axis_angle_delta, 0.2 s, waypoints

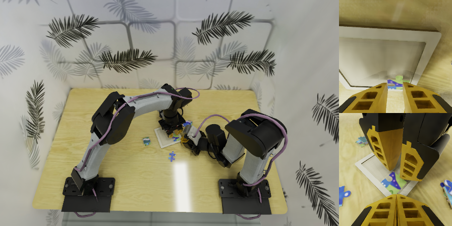R 206 -72 15, 37 80 -48, 91 -42 0, 0. L 230 -29 24, -27 -11 -96, 45 -89 -2, 18. Camera -123 -16 866, 48 1 -88, 1 -100 0

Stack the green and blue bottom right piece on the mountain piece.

right position: -1.1 -0.9 -1.7; rotation: -0.64 0.76 -0.11 5.4
left position: 0.4 -0.2 -0.4; rotation: -0.92 0.13 0.36 0.7; gripper: 1.8
